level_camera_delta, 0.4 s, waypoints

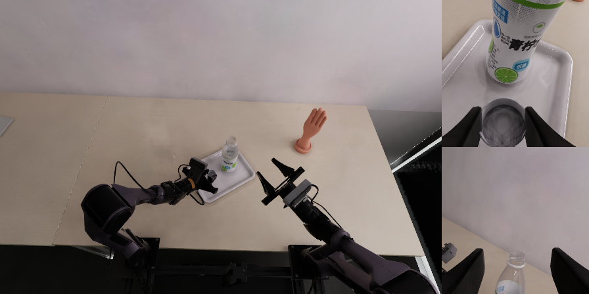R 165 657 330, -65 -19 74, 76 -19 62, 59. L -19 869 406, 56 59 58, 78 -13 -62, 39. Camera 951, 2 85 53, 100 -3 0

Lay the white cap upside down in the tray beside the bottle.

R501501501500501500501 L488556512502504519489
